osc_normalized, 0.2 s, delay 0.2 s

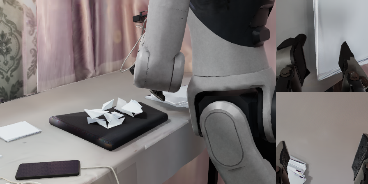R 475 -344 165, 33 23 -91, 26 -95 -14, 88. L 236 -88 54, 21 -52 -83, -22 -85 48, 40. Camera -445 994 451, 57 -77 -30, -80 -60 0

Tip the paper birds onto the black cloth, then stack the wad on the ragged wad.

[0.000, 0.000, 0.000, 0.000, 0.000, 0.000, -0.47, 0.026, 0.072, 0.143, 0.005, -0.007, -0.001, -0.60]
